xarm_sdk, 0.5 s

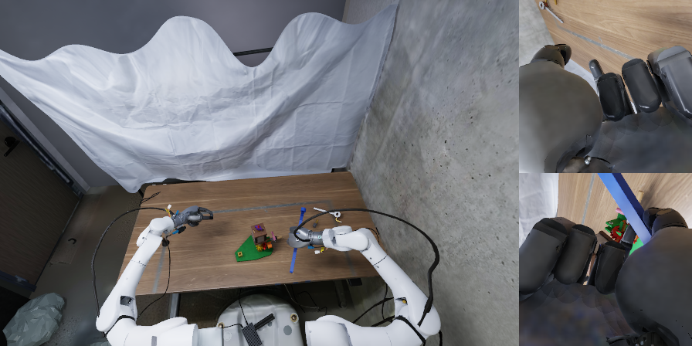R 423 -215 241, 62 -16 -77, -31 -95 -6, 12, tips -65 -154 217, -65 -175 218, -31 -144 124, -10 -148 121, 4 -149 111. L 573 202 248, -14 -89 -43, 76 19 -63, 27, tips -51 143 225, -49 179 226, -23 143 133, -4 147 129, 11 154 118. Camera -90 -40 1311, 67 -1 -75, -6 -100 -3
right.set_servo_cartesian([422.5, -215.4, 240.9, -175.5, -39.7, -21.2])
right.set_gripper_position(109)
right.move_thumb(-64.8, -154.4, 216.7)
right.move_index(-64.9, -174.6, 217.6)
right.move_middle(-31.4, -143.9, 124.3)
right.move_ring(-10.0, -148.2, 121.3)
right.move_little(4.3, -149.5, 110.8)
left.set_servo_cartesian([573.1, 202.4, 248.5, -124.4, 40.4, 147.3])
left.set_gripper_position(243)
left.move_thumb(-50.7, 142.5, 225.3)
left.move_index(-49.0, 179.4, 226.2)
left.move_middle(-22.8, 143.2, 133.2)
left.move_ring(-3.5, 147.1, 129.3)
left.move_little(10.6, 154.3, 117.6)

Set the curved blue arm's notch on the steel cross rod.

right.set_servo_cartesian([421.2, -160.3, 260.5, -176.1, -42.4, -16.0])
right.set_gripper_position(0)
right.move_middle(-31.4, -144.0, 124.1)
right.move_ring(-9.9, -148.0, 121.6)
right.move_little(4.2, -149.7, 110.6)
left.set_servo_cartesian([538.0, 190.4, 288.8, -117.9, 36.2, 150.0])
left.set_gripper_position(232)
left.move_middle(-22.8, 143.3, 133.0)
left.move_little(10.5, 154.5, 117.4)
